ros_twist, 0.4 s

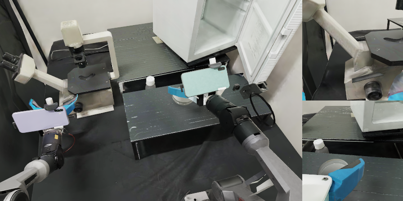R 375 -277 230, 91 -6 -41, -6 -100 0, 129. L 531 238 185, 100 -7 -6, -7 -100 -6, 136. Camera -115 31 776, 63 -20 -75, -31 -95 -1

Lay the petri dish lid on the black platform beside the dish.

right_twist: {linear: {x: -0.071, y: 0.010, z: -0.016}, angular: {x: 0.01, y: 0.25, z: 0.04}}
right_gripper: {position: 0.117}
left_twist: {linear: {x: 0.000, y: 0.000, z: 0.000}, angular: {x: 0.00, y: 0.00, z: 0.00}}
left_gripper: {position: 0.136}
